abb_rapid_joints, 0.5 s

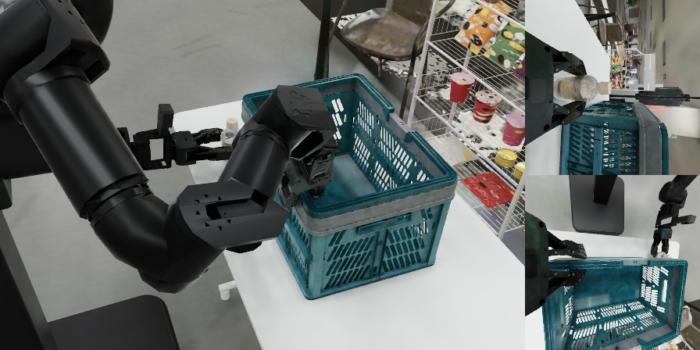R joints -33 -56 54 -121 -3 48 56, 405 -146 222, 11 40 -91, 99 -1 12, 18. L joints 9 13 -17 -46 19 -53 5, 401 290 66, 99 3 -12, 3 -100 0, 51. Camera 66 -900 960, 25 73 -63, 94 -33 -1
T_ROB_R: MoveAbsJ [-33.2,-55.7,54.0,-121.4,-2.7,47.8,55.9], vmax, fine, tool0;
T_ROB_R: g_MoveTo 17.6;
T_ROB_L: MoveAbsJ [9.3,13.0,-17.3,-46.0,18.8,-52.6,5.1], vmax, fine, tool0;
T_ROB_L: g_MoveTo 51.4;

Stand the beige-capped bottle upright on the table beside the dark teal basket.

T_ROB_R: g_MoveTo 6.6;
T_ROB_L: MoveAbsJ [8.9,13.8,-19.1,-45.9,19.5,-52.3,6.0], vmax, fine, tool0;
T_ROB_L: g_MoveTo 31.9;
